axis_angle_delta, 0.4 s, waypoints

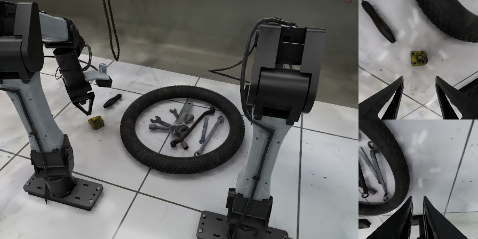R 288 -225 119, -3 0 -100, -10 -100 0, 22. L 253 297 86, 1 -9 -100, -71 -70 6, 64. Camera -339 -181 641, 72 21 -66, 28 -96 0

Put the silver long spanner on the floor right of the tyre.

right position: 2.0 5.2 -0.6; rotation: 0.02 -0.21 0.98 3.1; gripper: 2.2
left position: 0.7 3.6 5.2; rotation: 0.98 0.18 0.06 5.6; gripper: 6.4
